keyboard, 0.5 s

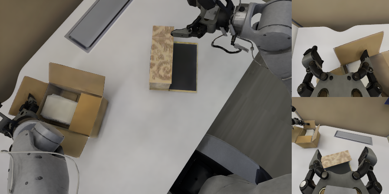R 92 462 333, -90 30 33, 34 -2 94, 121. L -429 626 79, -69 59 42, 56 6 82, 120. Camera 771, 1 98 20, 100 -1 0

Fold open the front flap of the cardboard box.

L> d73 r41 s1 i5 e17 l10
